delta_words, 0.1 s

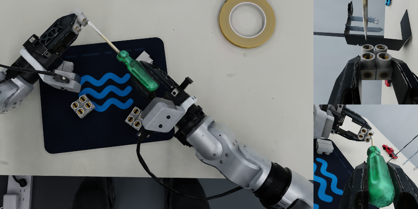R -5 608 141, -71 8 70, 56 -54 62, 23. L -122 630 234, 69 -7 72, 9 100 2, 32. Camera 728, 4 99 14, 100 -4 0

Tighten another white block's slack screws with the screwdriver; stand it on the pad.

R left 3 down 2 near 3 tipnear 1 tipleft 1 close 23 L right 0 tipaway 0 close 32
